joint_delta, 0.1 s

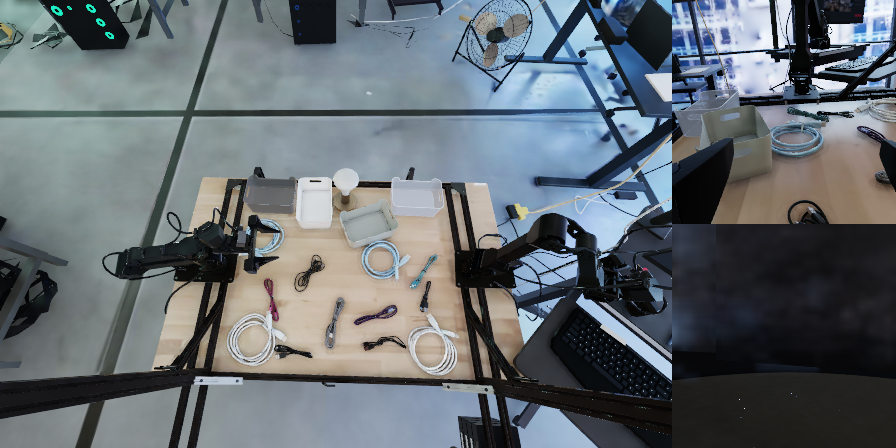R joints 159 94 42 28 -37 -14, -66 -892 164, 28 -91 -31, 96 29 1, 80. L joints 12 2 1 0 8 5, 20 215 195, 4 -100 -3, -100 -4 -9, 80. Camera -301 17 1027, 43 1 -90, 2 -100 -1

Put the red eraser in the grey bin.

R530533528514528516500
